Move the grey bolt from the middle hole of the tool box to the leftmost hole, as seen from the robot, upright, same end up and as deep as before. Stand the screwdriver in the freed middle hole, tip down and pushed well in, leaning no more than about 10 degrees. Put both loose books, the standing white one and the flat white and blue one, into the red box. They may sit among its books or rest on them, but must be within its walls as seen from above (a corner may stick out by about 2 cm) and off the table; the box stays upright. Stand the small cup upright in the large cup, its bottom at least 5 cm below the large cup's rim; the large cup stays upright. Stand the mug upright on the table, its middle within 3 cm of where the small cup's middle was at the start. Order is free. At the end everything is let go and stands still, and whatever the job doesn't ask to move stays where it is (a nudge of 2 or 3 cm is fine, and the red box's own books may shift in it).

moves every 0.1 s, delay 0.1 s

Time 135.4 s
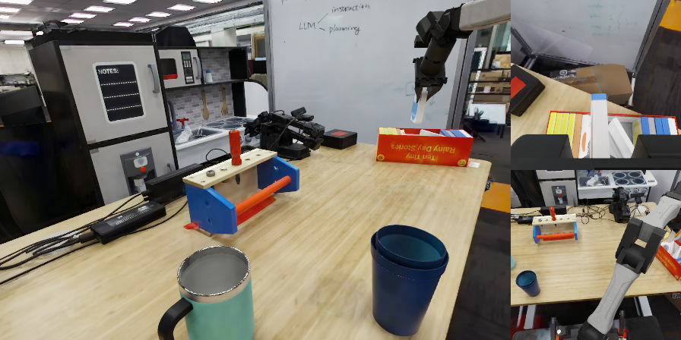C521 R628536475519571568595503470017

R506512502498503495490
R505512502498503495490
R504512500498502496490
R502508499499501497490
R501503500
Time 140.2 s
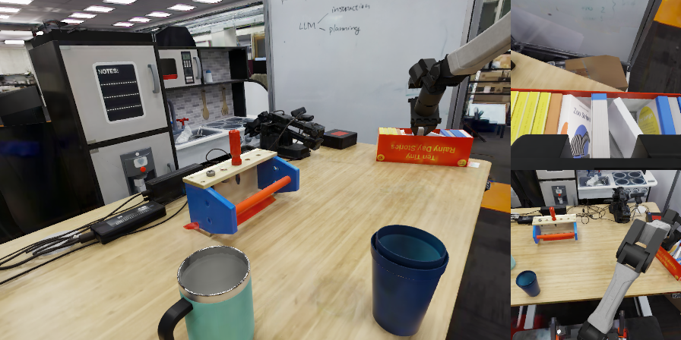C521 R630566474524571566595498468017

R499496502
R500496502
R500496502
R500497502
R500497502
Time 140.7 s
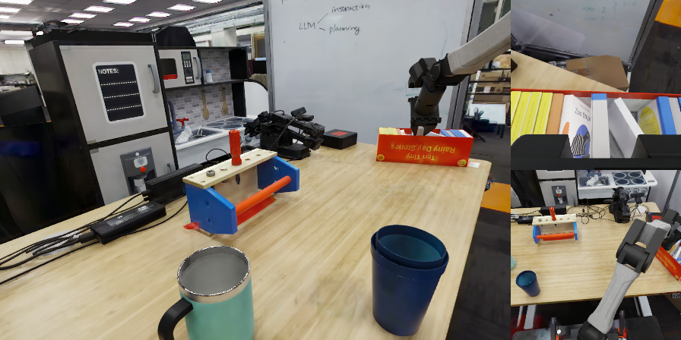C521 R630565474523571566595498468017

R500498502
R500498502
R500498502
R500498502
R500498502
R500498502
R500498501
R500498502
R500498502
R500498502501500500518
R500498502501500500518
R500499501501500500517
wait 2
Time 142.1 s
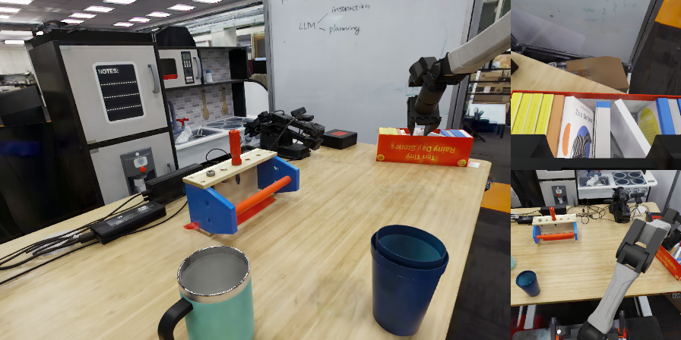C521 R630564474523571567595499468034

hold
R500503499
R499483507504500500500
R498464515509500501500
R498451516509500501500
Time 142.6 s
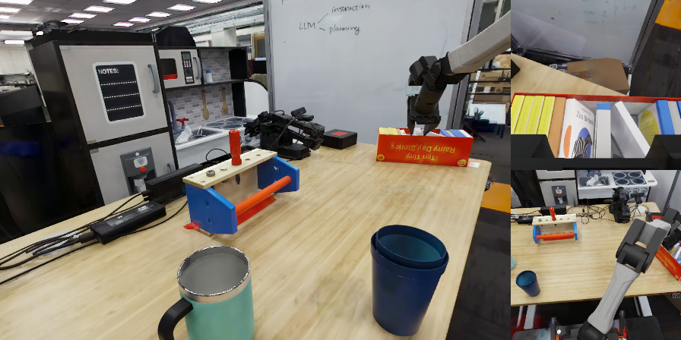C521 R630563475523570568595499468034

R499445512507500501500
R496458492502496500500
R492476474499491500500
R492495470495491500500
R491508465492489499506
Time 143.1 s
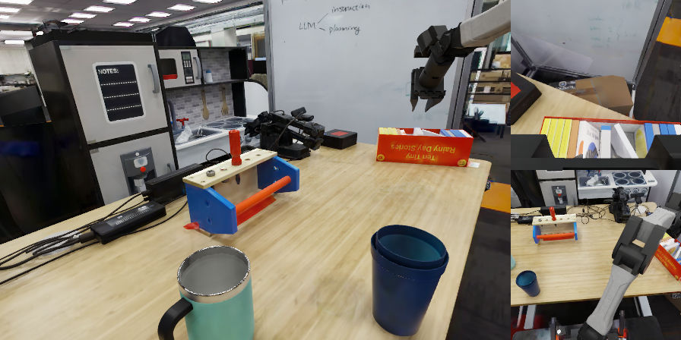C521 R629542476520563575596503471034

R489515460490487499506
R486514453490485499500
R486509465493487500500
R485504466494486500500
R484505462493485499500
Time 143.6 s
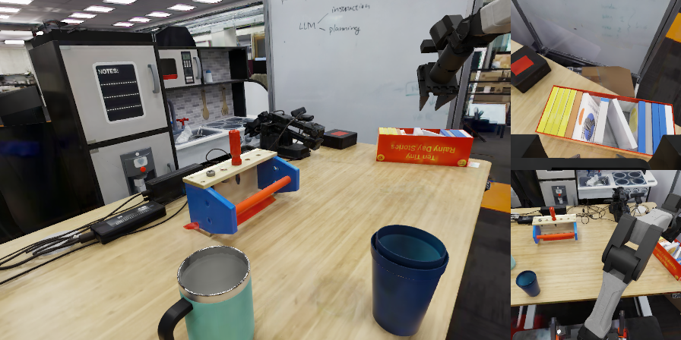C521 R627539462512567573599501484040

R483508454491484499500
R485510464492487499500
R485510462491487499507
R486513460490486499507
R486514458490486499505
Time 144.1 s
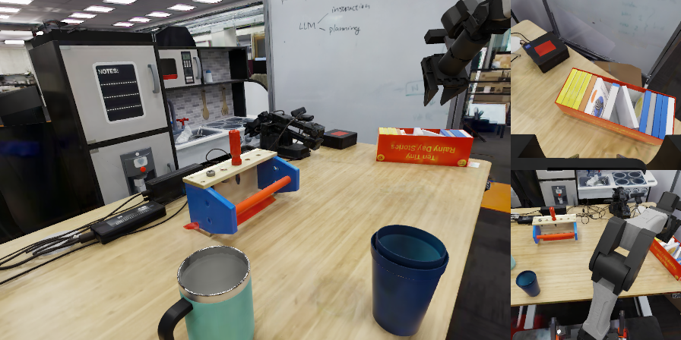C521 R623535449501570572600499499045

R487511464492487500500
R489513473493490500500
R491515476492492499500
R491518477492493499500
R492518476492493499500
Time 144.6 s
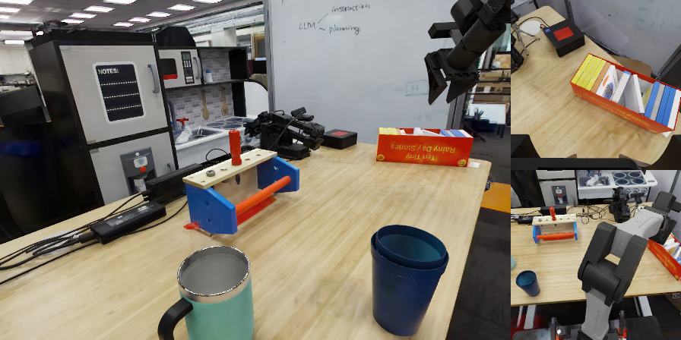C521 R621532440493572569599499511048

R493517478492494500500
R494516480493495500500
R493517482493495500500
R493518481493495499500
R493518481492495499500
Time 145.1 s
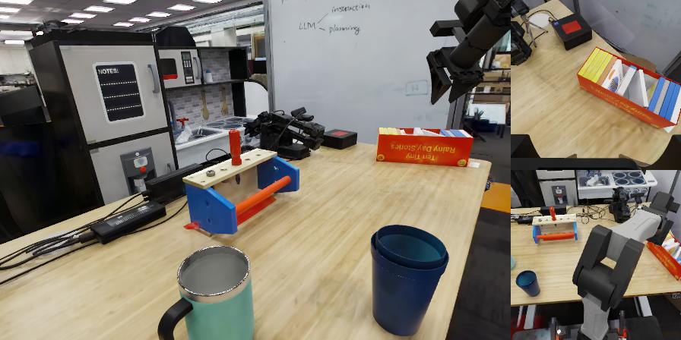C521 R619531435490573568599499516048

R495518483493496499500
R496518487494497500500
R497519489494497500500
R496519490494498500500
R497519490494498500500
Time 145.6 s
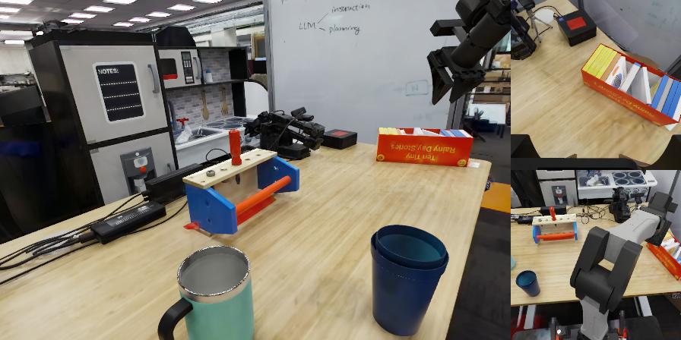C521 R619531433488574566598499518048

R497519491494498499500
R497515493495499500500
R498510496496499500500
R499509497497500500500
R500508498
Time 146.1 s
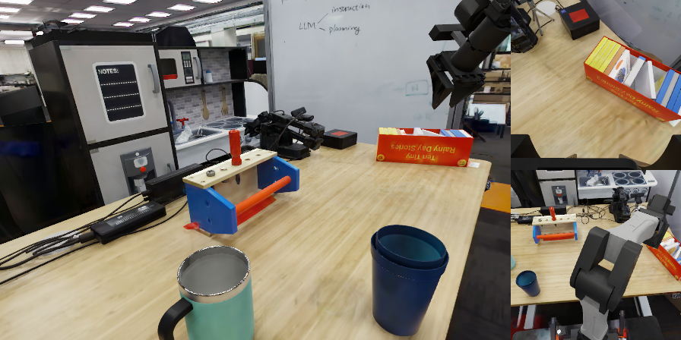C521 R618534431487576564598500520048

R500507499
R500505500
R500503501
R500503501
R500503501
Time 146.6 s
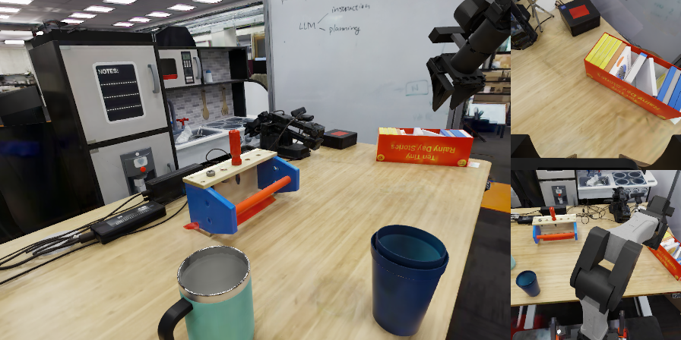C521 R618535430487577563598500520048

hold
hold
hold
hold
hold
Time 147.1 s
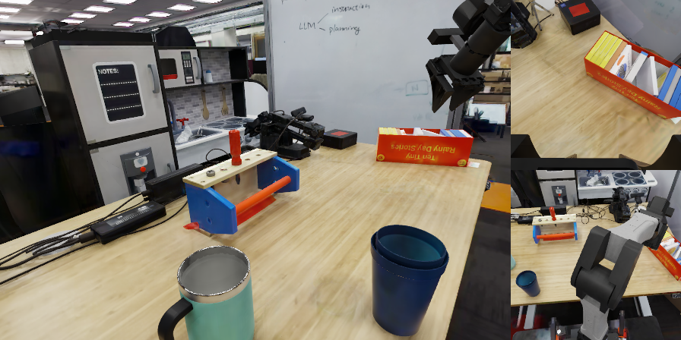C521 R618535430487577562598500520048

hold
hold
hold
hold
hold
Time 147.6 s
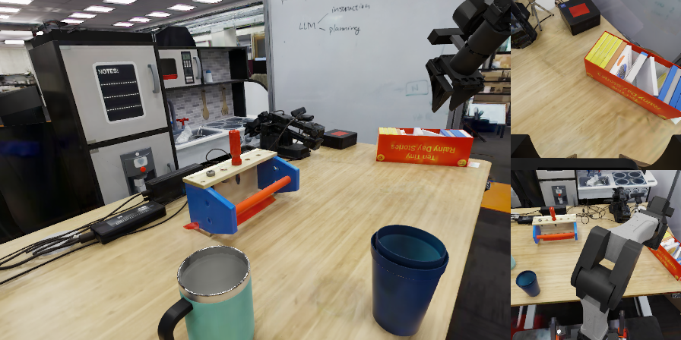C521 R618535431487577562598500520048

hold
hold
hold
hold
hold
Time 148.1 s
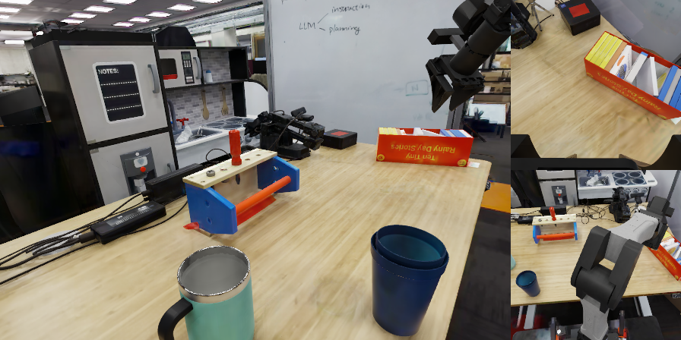C521 R618535431487577562598500520048

done
